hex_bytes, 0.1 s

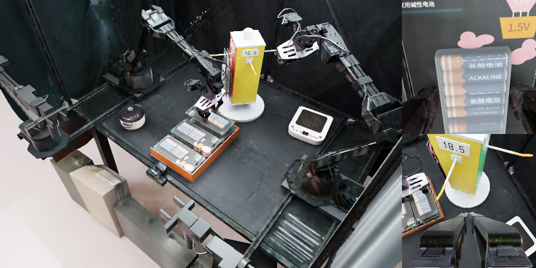R 284 607 921, -28 80 53, 89 1 45, 0. L 38 875 932, -5 100 4, 62 0 79, 50. Camera 963, 0 73 69, 100 0 0

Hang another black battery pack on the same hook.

800800800800800800FFF7FC8007E580781263C55F
